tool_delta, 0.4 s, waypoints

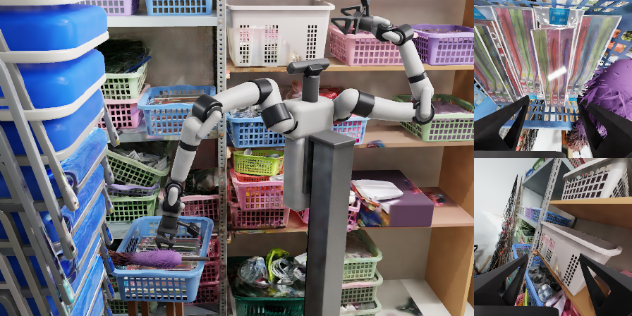R 380 146 1948, -85 -20 49, 52 -31 79, 89. L -256 912 1571, -19 98 1, -1 1 -100, 82. Base. Camera 1061, 0 34 94, 100 0 0

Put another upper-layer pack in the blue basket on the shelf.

R500500500500500500500 L487502532499498497506
